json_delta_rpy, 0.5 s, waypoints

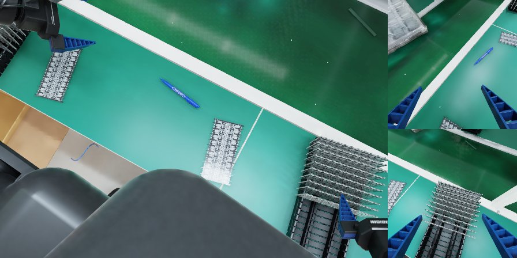R 335 -274 218, 59 35 -73, 56 -82 6, 101. L 325 429 210, 56 -46 -69, -68 -73 -7, 101. Camera 134 5 880, 18 13 -98, 57 -82 0

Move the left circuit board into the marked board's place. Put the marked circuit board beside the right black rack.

{"right": {"position": {"x": -1.5, "y": 55.2, "z": -34.3}, "rotation": {"roll": -11.3, "pitch": 15.4, "yaw": 28.3}}, "left": {"position": {"x": -37.4, "y": 32.0, "z": -53.0}, "rotation": {"roll": 10.6, "pitch": 13.2, "yaw": -29.4}}}
